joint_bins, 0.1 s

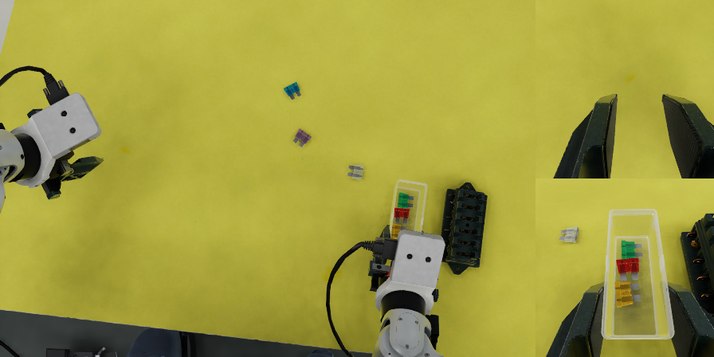R joints 6 -33 1 -48 60 50 -48, 256 -181 32, 83 -7 -55, -9 -100 -1, 37. L joints -59 79 -42 1 -41 43 -54, 320 199 94, 33 -44 -83, -84 -54 -4, 31. Camera 106 -26 992, 21 2 -98, 8 -100 0

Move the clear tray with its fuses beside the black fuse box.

129 128 129 131 124 124 132 0 128 128 128 128 128 128 128 100
